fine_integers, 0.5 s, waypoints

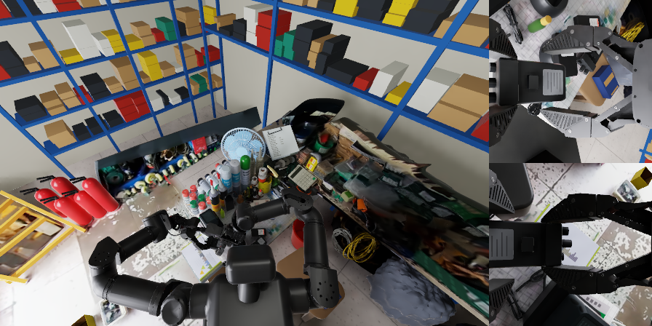R 300 132 126, 10 36 -93, 96 -27 0, 79. L 314 191 126, -18 -64 -75, -97 25 2, 56. Camera -104 25 1255, 66 -4 -75, -6 -100 0
30042,13219,12621,-22882,-17437,-4459,7905,31390,19075,12641,15344,-19747,5643,5619

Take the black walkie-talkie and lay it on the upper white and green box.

29787,12239,14419,-22840,-17480,-4359,8013,31410,19081,12675,15342,-19751,5654,1478
